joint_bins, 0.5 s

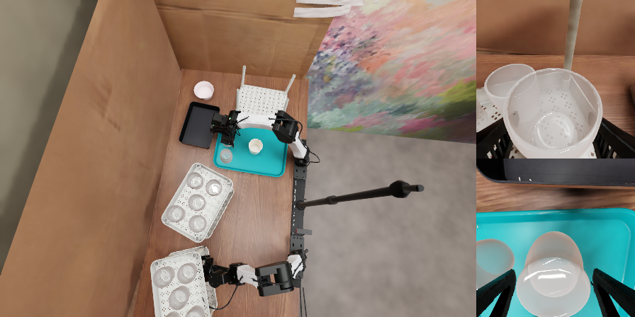R joints -12 119 92 -57 -2 -6, 422 -333 79, 15 -1 -99, -8 -100 0, 74. L joints 15 116 50 43 16 6, 503 343 92, 93 -3 -37, -2 -100 2, 70. Camera 314 125 1310, 3 -27 -96, -99 -11 0

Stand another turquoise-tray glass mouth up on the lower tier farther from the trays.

128 127 126 130 128 128 182 128 129 127 130 128 128 146
